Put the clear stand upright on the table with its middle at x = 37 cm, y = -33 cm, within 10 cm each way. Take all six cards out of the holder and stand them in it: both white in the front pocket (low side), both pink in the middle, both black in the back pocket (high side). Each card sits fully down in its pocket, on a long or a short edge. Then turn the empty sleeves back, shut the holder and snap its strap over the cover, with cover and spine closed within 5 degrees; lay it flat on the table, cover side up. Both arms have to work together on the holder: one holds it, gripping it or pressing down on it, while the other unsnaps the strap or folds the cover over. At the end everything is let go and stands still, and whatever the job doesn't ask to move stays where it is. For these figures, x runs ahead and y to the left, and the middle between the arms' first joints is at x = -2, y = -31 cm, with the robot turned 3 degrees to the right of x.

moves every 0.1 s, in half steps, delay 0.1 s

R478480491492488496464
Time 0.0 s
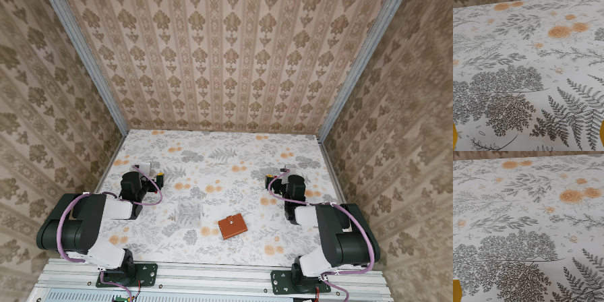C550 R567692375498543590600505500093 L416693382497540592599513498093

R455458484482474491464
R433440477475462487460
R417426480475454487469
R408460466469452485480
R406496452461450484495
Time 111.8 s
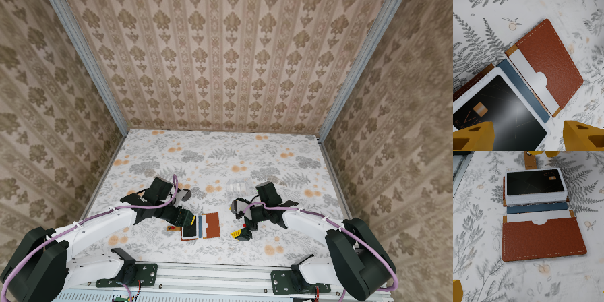C550 R508692324416555497497501600092 L468695328562578510570451447045

R451530512499490518500 L481494469518548507500
R443532515499488520500 L485492473512538507500
R442526509503488522500 L487492479512538509500
R448514508507490522500 L489488484515538513500
R458518504505494518500 L492490490517540515500
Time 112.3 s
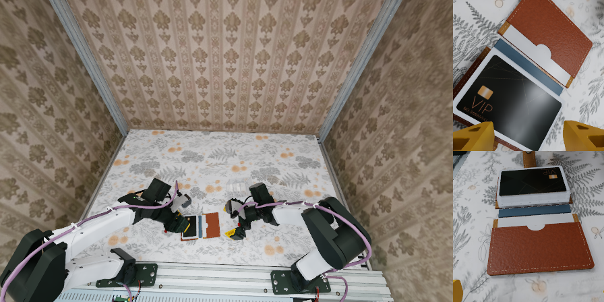C550 R501700327413549493493502600092 L464697325558581504556464426045

R470524497503496512500 L492496490517540519500
R482514493502496508500 L491502486517542521500
R489508488502496506500 L493504486517542521500
R493504484 L494502490517542521500
R495506482 L496502492517540523500
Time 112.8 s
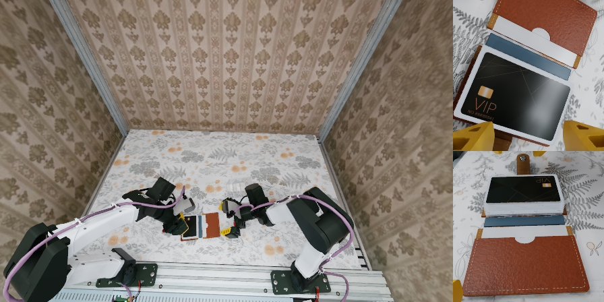C550 R497702330411545493492499600092 L464698324550587502543477413045

R499510480494498500500 L496500492517540523500
R499512478494498498500 L494500492517540523500
R499512476494496498500 L492500494517540523500
R499512478494496498500 L492500494515540523500
R501512478494496498500 L494500494513536521500
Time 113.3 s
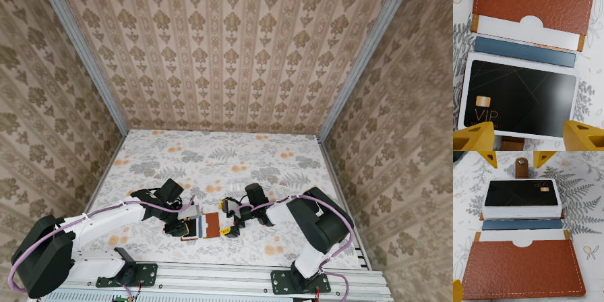C550 R497701330410544494492498600092 L464701324538593502521494402045

R501512478494498498500 L494498496513532519500
R499512478494496498500 L494498496509522516500
R501512478494496498500 L496496498504514510500
R499512480494498498500 L498496500500508506500
R499512480494498498500 L500494502498506504500
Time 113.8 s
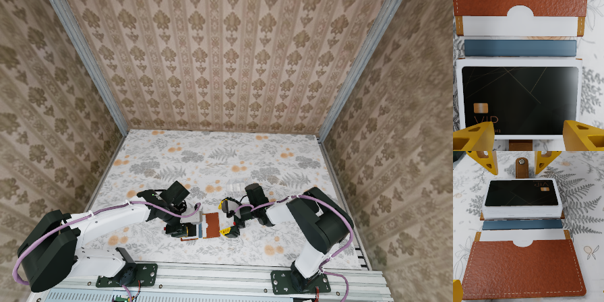C550 R497701330410544494492498600092 L464702323531595504510501400045

R499512478494496498500 L502494502498506502500
R499512478494496498500 L504492502
R501512478494496498500 L506492504
R501512478494496498500 L508492504
R499512478494496498500 L508492506
